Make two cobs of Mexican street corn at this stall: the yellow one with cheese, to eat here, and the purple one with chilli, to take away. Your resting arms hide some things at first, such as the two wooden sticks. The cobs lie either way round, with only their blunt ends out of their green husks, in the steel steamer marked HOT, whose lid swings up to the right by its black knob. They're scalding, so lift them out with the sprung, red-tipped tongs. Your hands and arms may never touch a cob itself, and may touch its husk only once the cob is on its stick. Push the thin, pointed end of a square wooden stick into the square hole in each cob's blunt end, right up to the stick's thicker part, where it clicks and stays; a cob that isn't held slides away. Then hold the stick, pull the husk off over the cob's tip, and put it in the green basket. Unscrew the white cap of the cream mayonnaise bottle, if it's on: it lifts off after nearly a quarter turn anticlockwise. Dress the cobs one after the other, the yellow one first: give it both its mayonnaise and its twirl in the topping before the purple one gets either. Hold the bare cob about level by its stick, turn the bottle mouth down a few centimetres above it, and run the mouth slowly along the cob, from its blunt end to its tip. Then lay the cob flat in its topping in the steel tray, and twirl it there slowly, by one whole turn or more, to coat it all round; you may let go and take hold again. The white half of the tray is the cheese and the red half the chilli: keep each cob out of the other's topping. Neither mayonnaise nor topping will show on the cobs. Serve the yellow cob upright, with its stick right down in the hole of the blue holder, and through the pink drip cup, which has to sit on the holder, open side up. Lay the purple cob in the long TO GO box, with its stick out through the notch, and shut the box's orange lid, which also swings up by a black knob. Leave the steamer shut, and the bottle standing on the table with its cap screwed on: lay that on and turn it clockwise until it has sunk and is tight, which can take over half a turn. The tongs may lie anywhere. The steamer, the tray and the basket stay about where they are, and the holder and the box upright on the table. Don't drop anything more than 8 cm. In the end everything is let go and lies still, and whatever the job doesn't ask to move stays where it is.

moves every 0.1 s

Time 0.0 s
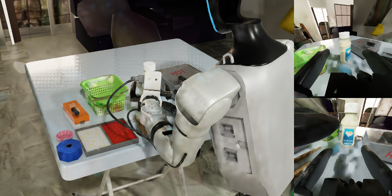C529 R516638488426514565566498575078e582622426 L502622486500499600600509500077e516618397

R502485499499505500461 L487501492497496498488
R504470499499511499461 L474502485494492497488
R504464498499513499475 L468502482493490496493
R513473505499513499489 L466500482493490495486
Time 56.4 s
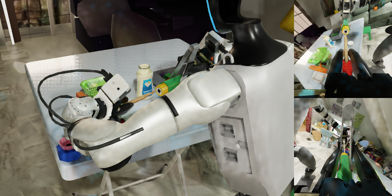C529 R524598460426499433439459568034e591606460 L489612438558531575562542434009e482590365

L505502504
L505502504497500501492
L506503504
L505504504
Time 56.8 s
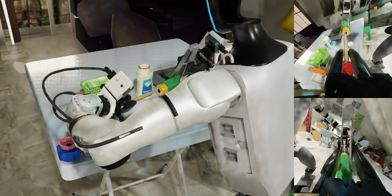C529 R524598460426499433439459568034e591606460 L491612440559532574562541433009e482589365

L504504503
L504503503
L506503504
L506503504
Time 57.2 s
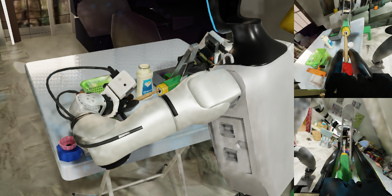C529 R524598460426499433439459568034e591606460 L493612441558533574562540433009e482589366

L506503505
L506502505
L505502504
L505502504
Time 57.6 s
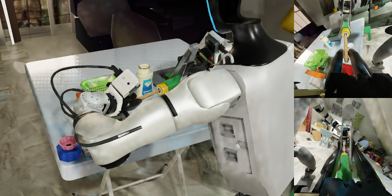C529 R524598460426499433439459568034e591606460 L495612443558533574562540433009e482589367

L506502505
L506502505
L503502503
L502502501
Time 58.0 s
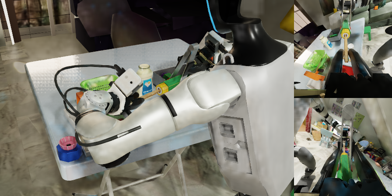C529 R524598460426499433439459568034e591606460 L496612444558533574562540433009e482590367

hold
hold
L502501502
L504501504
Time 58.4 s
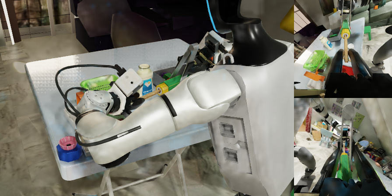C529 R524598460426499433439459568034e591606460 L497613444558534574562540433009e482590367

L505501505
L506501506
L506501506
L506501505
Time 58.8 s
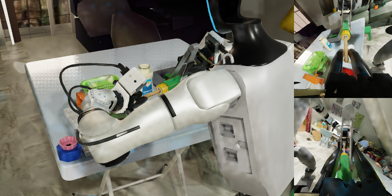C529 R524598460426499433439459568034e591606460 L499613446558534574562541433009e482590369

L506501505
L506501505
L505501504
L500500500
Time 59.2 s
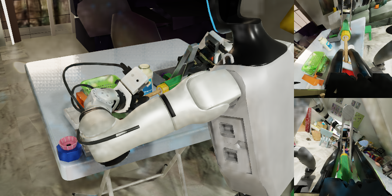C529 R524598461425499433440459568034e591606460 L499613447558535574562540433009e481590369

L500500500
hold
hold
hold
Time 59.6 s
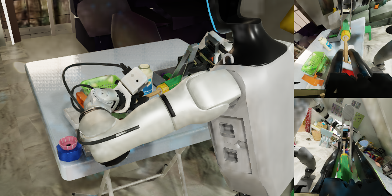C529 R524598461426499433439459568034e591606460 L499613447558534574562540433009e481590369

hold
R501499500 L498500498
L496499496
R502499501 L495499496
R502499503e505492504 L493500495
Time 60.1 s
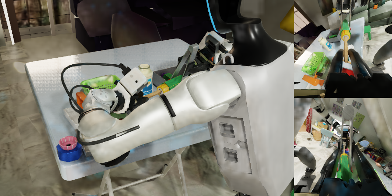C529 R524598460426499432439458567034e591605460 L499613446559534573561541432009e482590369

R502499504e506490505 L492500494
R502500504 L492500494
R502501505 L491500494
R503501505 L491500494
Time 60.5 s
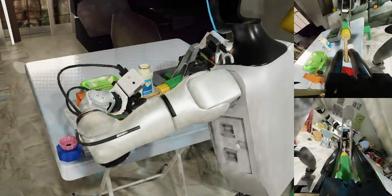C529 R525598460427499432438458567034e592604462 L498613445559534573561541432009e482590368

R503501505 L491500494
R503500505e505490504 L491500494
R503500506e505489505 L491499494
R502500506 L491499494
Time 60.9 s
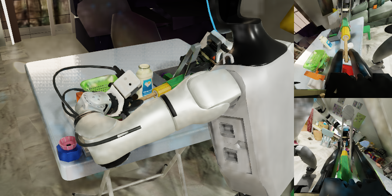C529 R526598461427499432438458566034e594601463 L495613443559534573561541432009e482590367

R502500505 L491499494
R503500506 L491500494499498500491
R503500505 L492500494
R503500506 L492500494
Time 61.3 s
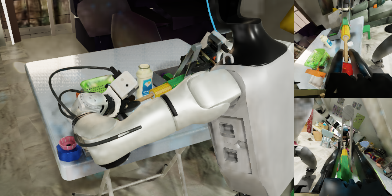C529 R526598461427499432438459567034e594601463 L494613441558535573561541432009e482589366

R503500506e504490504 L491499494
R503500506e504489505 L491499494
R502500505 L491499494
R502500505 L491499494
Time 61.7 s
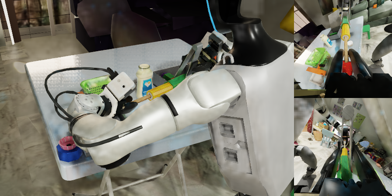C529 R527598462427499431438458567034e595599464 L492613440558535573561541432009e482589366

R502500506 L492499494
R503500506 L491500494
R503500506 L491500493
R503500506 L491499494
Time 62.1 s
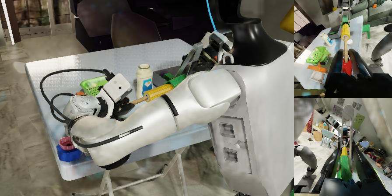C529 R527598462427498432438459567034e595598464 L490613438558535573561541432009e482589365

R503500506e503490504 L492499494
R503499506e503489504 L491499494
R503500506 L491499494
R502500506 L491498494
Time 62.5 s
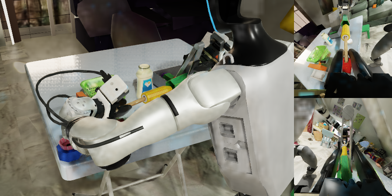C529 R528598463427498432438458567034e595596465 L488613436559535573561541432009e482589365

R503500507 L491498493
R503501506 L492499494
R502500505 L493499496
R501500505 L495499498
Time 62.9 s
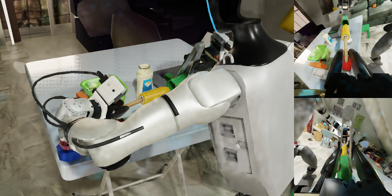C529 R528598463427498432438459567034e595596465 L487613435558535573561541432009e482589364

R501500504 L496499499
R501500504 L497498499
R501500503 L497499499
R500500503 L498499499
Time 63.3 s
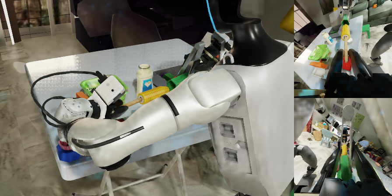C529 R529598464426499432439459568034e596596465 L486613435558535574562541432009e482588364

hold
Re501495502
Re501495502
hold
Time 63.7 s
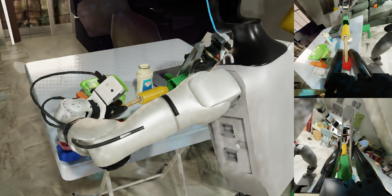C529 R529598465426499433439459567034e596595465 L486613434558535574562541433009e482588364

hold
hold
hold
R486499506498507499490 L499500493498495495491
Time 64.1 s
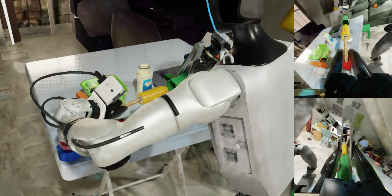C529 R528598465425498434440459569034e595595465 L486613434557535574563540433009e483588363

R472499513496514498490 L498501486496491490491
R475501510496512497490 L498500488496492491491
R474503511496513497490 L499498490497492490491
R469502513495516497490 L497498489496490488491
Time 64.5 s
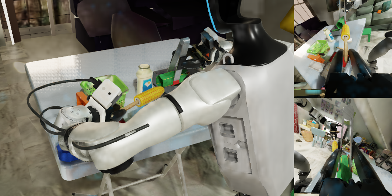C529 R520597469416497445450463578034e594595466 L485613430554533578572531437009e484586359

R474501510497512497490 L497500490496491490491
R473503511496513497490 L497499492496491490491
R469502514495515497490 L496500491495490489491
R474502510496512497490 L496501492496491491491
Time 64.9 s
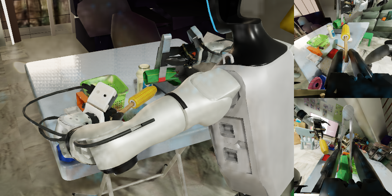C529 R510597474408496462465469588034e591596467 L483613426548531582582518445009e486582355

R473503511497513496490 L496501494496491490491
R469503513496516497490 L494502493495490488491
R475501510497513498490 L495502493495492490491
R474504511496514497490 L494502494495491489491
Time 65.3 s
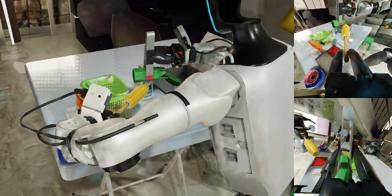C529 R499598480402497480482476595034e586598469 L481613424542529586589504455009e487579352

R470504514496516497490 L493503494494489487491
R476502509497512498490 L494503495495491490491
R476505511497513497490 L494503497495491489491
R472505515497516497490 L492503497494490488491
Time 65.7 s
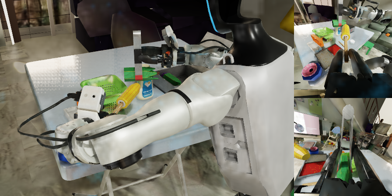C529 R490598484400499498498482598034e579600469 L479612423535529589594491466009e487577351

R464505517496519497490 L488505497492487485491
R465509520495521495490 L487505498492486484491
R466510521495522495490 L486505501492486484491
R467510521496522495490 L485503502492486484491
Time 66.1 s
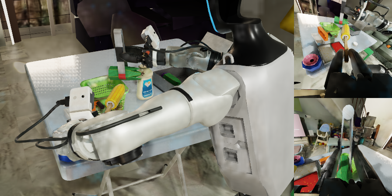C529 R478600491403503523522490597034e567602469 L474613423525531592594472484009e488575351

R469510520497520496490 L485503504493487485491
R474508517498517496490 L486503504494488487491
R479506514498514497490 L488503504495491489491
R487502508500509498490 L492503502496494493491
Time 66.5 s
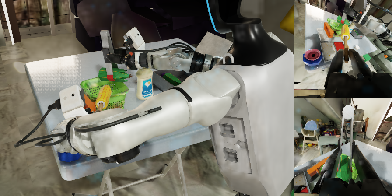C529 R469604497409509542541494591034e555602466 L469614425518533592590457498009e487575352

R488500506501507499490 L496503500498497497491
R488497505501506499490 L498502499
R486496503501505500490
R488495503502505500490
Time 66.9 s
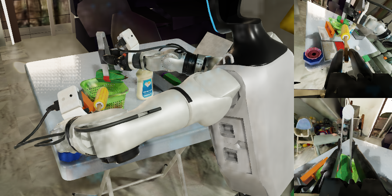C529 R466606499413512548548495588034e550601465 L469614425517534592589455500009e487575352

R489494502502504500490
R489492501502503501490
R489492501502503501490
R489492501502503501490
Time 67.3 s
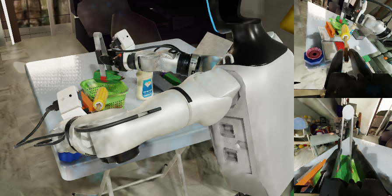C529 R464607501416514553553496585034e546599463 L469614424517534592590456500009e487575352

R492491499503501501490
R494491498503500501490
R495489496504499502490
R495489496503498502490
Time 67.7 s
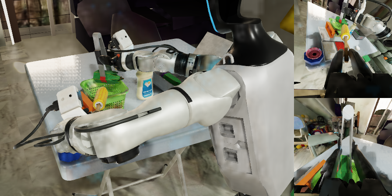C529 R463608502418515556556496583034e544598462 L469614424517534593590456500009e487575352

R494488495503498502490
R494489494503498502490
R496491495503498501490
R497495496502498501490
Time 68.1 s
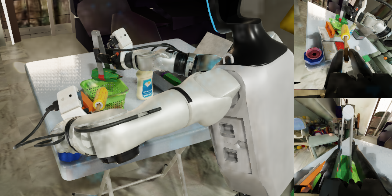C529 R462606501418513555555495583034e544598462 L469614424517534593590456500009e487575352

R498496498
hold
hold
hold
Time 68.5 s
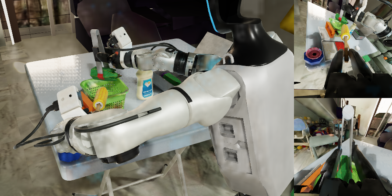C529 R462605501417512554554495584034e544598462 L469614424517534593590456500009e487575352

hold
R500514500
R500526499
R501535498
R502538498
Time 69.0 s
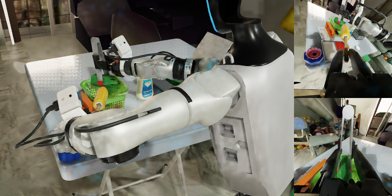C529 R462611500417512554554495584034e543600460 L469614424517534593590456500009e487575352

R502527499
R502517500
R501506501
R499503498
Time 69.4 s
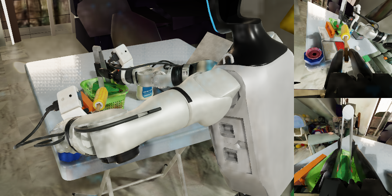C529 R462618501417512555555494584034e541600458 L469614424517534593590456500009e487575352

R499501498500500500514
R499500498500500500508
R499500497500499500506
R499500498
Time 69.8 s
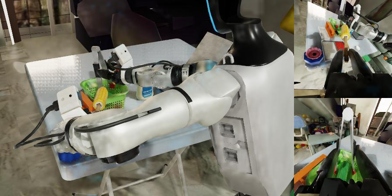C529 R462618500417512555555495584044e541600458 L469614424517534593590456500009e487575352

R499501498
R501503500
R502486499
R504468497
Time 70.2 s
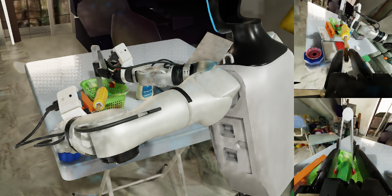C529 R462615500417511555554494584044e542600459 L469614424517534593590456500009e487575352

R505455496
R504454493
R516474489497499497500
R528491485497498495500
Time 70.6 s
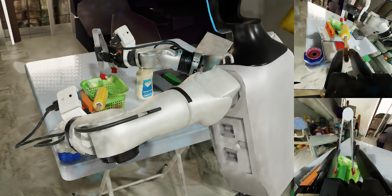C529 R466603498417514554554492584044e548600464 L469614424517534593590456500009e487575352

R536503481497496493500
R524501485498496495500
R524501486498496495500
R530505487497497493500
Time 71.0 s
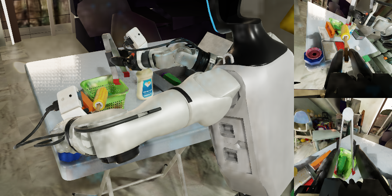C529 R476605492416522549548490587044e557603466 L469614424517534593590456500009e487575352

R539509487497496491500
R526503490498497494500
R526504491497496494500e519503501
R531507491497496491500e522502501
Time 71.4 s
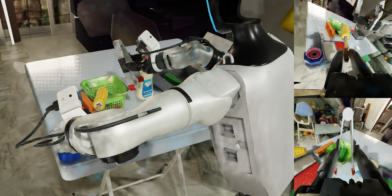C529 R486608487416531544542487590043e566604468 L469614424517534593590456500009e487575352

R540511491497495488500
R527505494498497492500
R528507495497496492500
R532510495496495489500
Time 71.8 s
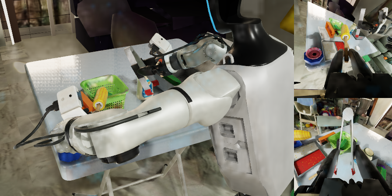C529 R495610484417540539536485592043e573603468 L469614424517534593590456500009e487575352

R535512496497495488500
R534512495496493486500
R537515497496493485500
R530512500496495487500
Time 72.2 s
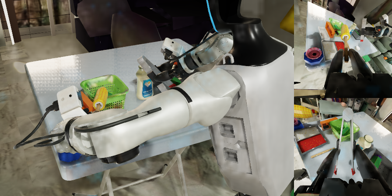C529 R509616482424558530524482595043e583597470 L469614424517534593590456500009e487575352

R529513500496494487500
R532514502495493485500
R539519506496492480500
R537518508496492480500
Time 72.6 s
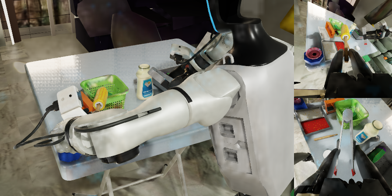C529 R519622481434573518509484598043e589590471 L469614424517534593590456500009e487575352

R535519512496493480500
R535521513495493479500
R533521516496492480500
R532519517496492480500
